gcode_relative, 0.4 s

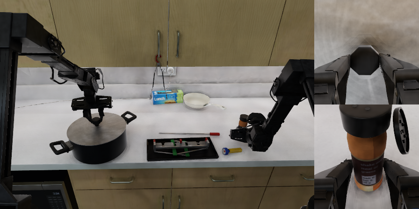R 576 -387 35, 94 -15 -31, -16 -99 -1, 37. L 519 279 145, 33 4 -94, 12 -99 0, 34. Camera -189 44 591, 88 -3 -47, -3 -100 0

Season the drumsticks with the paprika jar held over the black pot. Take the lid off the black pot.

T1 G91 G1 X0.0 Y2.8 Z18.3 A0.0 B0.0 C0.0 S0.0
T2 G91 G1 X0.8 Y3.7 Z17.9 A0.1 B-0.1 C0.0 S0.0
